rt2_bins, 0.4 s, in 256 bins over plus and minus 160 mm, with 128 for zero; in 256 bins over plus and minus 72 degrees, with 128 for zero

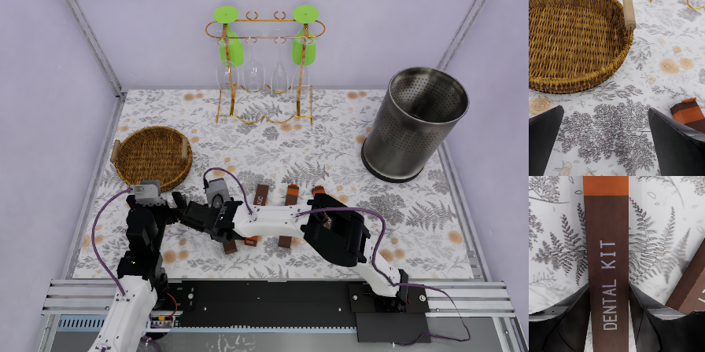R 200 139 22, 59 15 -80, 28 -96 3, 34. L 255 298 84, 97 1 -23, 3 -99 10, 88. Camera -171 14 943, 50 1 -86, 1 -100 -1

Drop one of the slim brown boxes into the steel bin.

0 149 97 178 114 143 156 255 127 113 149 118 161 121 30
